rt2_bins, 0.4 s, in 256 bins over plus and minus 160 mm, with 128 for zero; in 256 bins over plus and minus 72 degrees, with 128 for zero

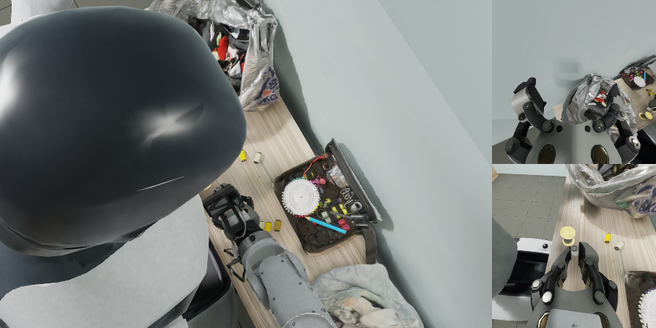R 185 52 50, -6 91 -41, 100 7 2, 13. L 353 438 329, 88 -38 -30, -39 -92 1, 121. Camera 122 -185 1204, 12 22 -97, 88 -47 0

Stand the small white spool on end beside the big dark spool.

0 119 125 116 136 129 109 255 128 128 128 128 128 128 0
